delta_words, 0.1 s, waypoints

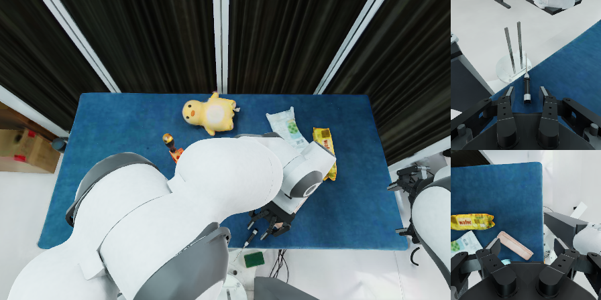R 386 532 83, 0 100 -2, -7 -2 -100, 85. L 115 795 60, -46 70 -55, -77 0 64, 40. Camera 833, 1 92 39, 100 -2 0

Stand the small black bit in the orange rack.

R right 0 L left 10 down 16 near 12 tipaway 1 ccw 1 tipright 1 close 40
